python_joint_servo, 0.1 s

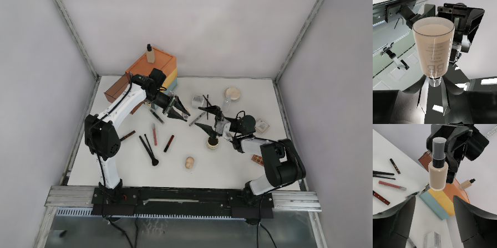R joints 17 86 30 78 -67 -30, 289 -65 250, 9 98 15, 63 -17 76, 67. L joints -26 109 103 -69 65 -62, 257 -6 300, -30 -87 -40, 57 -50 65, 21. Camera -196 -7 989, 52 0 -86, 2 -100 1
right.servo_j([0.292, 1.505, 0.518, 1.366, -1.165, -0.522])
right.gripper.move(0.067)
left.servo_j([-0.458, 1.899, 1.804, -1.211, 1.137, -1.073])
left.gripper.move(0.021)

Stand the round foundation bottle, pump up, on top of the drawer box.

right.servo_j([0.297, 1.505, 0.521, 1.353, -1.132, -0.524])
right.gripper.move(0.066)
left.servo_j([-0.460, 1.899, 1.801, -1.214, 1.136, -1.071])
left.gripper.move(0.000)
